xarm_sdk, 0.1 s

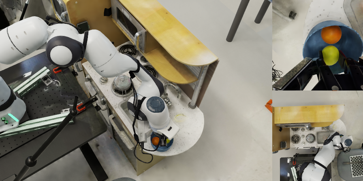R 568 -421 123, 15 -9 -98, 50 87 0, 35. Camera 191 -794 1363, 28 46 -84, 86 -51 0
arm.set_servo_cartesian([568.4, -420.7, 122.8, 180.0, 10.1, 150.1])
arm.set_gripper_position(333)

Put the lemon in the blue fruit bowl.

arm.set_servo_cartesian([574.8, -423.6, 112.2, 179.6, 11.6, 150.0])
arm.set_gripper_position(3)
